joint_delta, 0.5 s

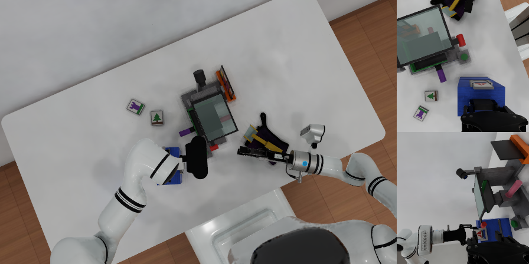R joints -13 108 -123 -57 -27 -66 126, 263 -70 153, 59 81 -2, -3 0 -100, 45. L joints -60 -89 125 87 -67 -95 51, 322 146 155, 2 3 -100, -92 39 0, 40. Camera 275 76 1087, 10 -6 -99, -44 -90 1

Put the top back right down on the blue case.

R500500500500500500500501 L505497523490504528502488
